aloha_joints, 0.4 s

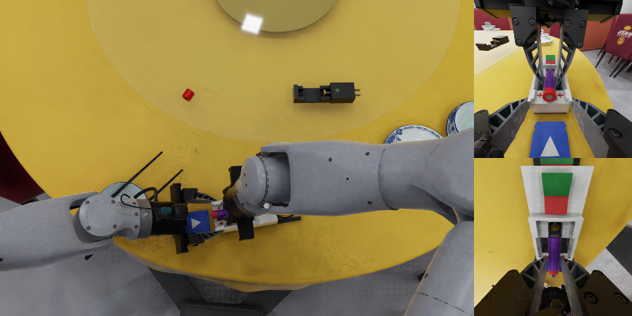R joints 5 -64 -46 -105 -122 -23 -18, 299 -11 61, -7 34 -94, -97 -23 -1, 17. L joints 48 -37 9 -95 -41 -12 -13, 294 10 30, 20 -85 -49, -97 -23 0, 62. Camera 130 -48 940, 31 3 -95, 8 -100 0
[0.832, -0.642, 0.156, -1.660, -0.712, -0.215, -0.224, 0.75, 0.081, -1.110, -0.810, -1.832, -2.132, -0.393, -0.313, 0.21]

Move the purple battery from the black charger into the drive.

[0.832, -0.642, 0.156, -1.660, -0.712, -0.215, -0.224, 0.60, 0.069, -1.104, -0.830, -1.815, -2.151, -0.368, -0.316, 0.03]
